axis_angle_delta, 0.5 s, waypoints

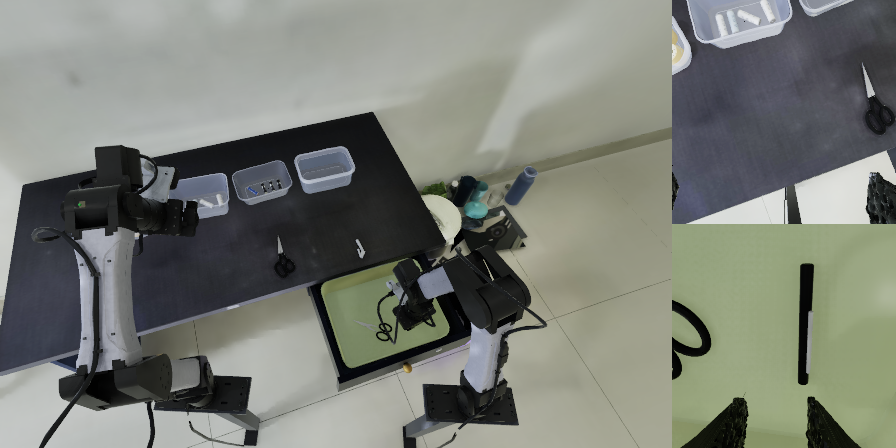R 227 -203 -98, 0 -1 -100, 50 -86 1, 32. L 278 352 316, 51 0 -86, -2 -100 -1, 94. Camera -138 17 960, 55 0 -84, 3 -100 2

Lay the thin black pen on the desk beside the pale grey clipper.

right position: 1.3 -0.9 -1.5; rotation: 0.06 0.64 0.77 1.0; gripper: 3.1
left position: 0.0 0.0 0.0; gripper: 9.4
